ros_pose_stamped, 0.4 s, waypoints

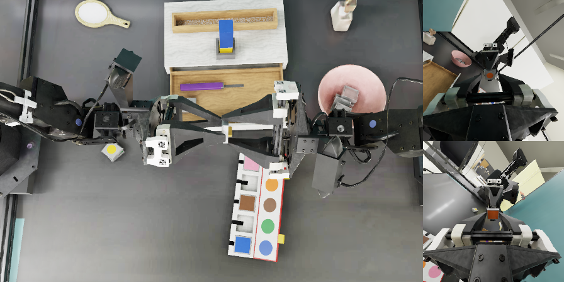R -1 -16 204, 0 100 0, 71 0 71, 32. L 1 7 204, 1 -100 0, -71 -1 70, 45. Camera -164 -9 804, 23 4 -97, 3 -100 -4
right_pose: {position: {x: -0.0005, y: -0.0161, z: 0.2045}, orientation: {x: -0.269, y: -0.654, z: -0.654, w: 0.271}}
right_gripper: {position: 0.0316}
left_pose: {position: {x: 0.0014, y: 0.0069, z: 0.2044}, orientation: {x: 0.655, y: -0.269, z: 0.274, w: 0.650}}
left_gripper: {position: 0.0452}

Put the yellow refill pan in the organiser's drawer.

right_pose: {position: {x: -0.0045, y: -0.0314, z: 0.2011}, orientation: {x: -0.333, y: -0.679, z: -0.585, w: 0.293}}
right_gripper: {position: 0.0209}
left_pose: {position: {x: 0.0025, y: 0.0430, z: 0.1988}, orientation: {x: 0.708, y: -0.301, z: 0.256, w: 0.586}}
left_gripper: {position: 0.0505}
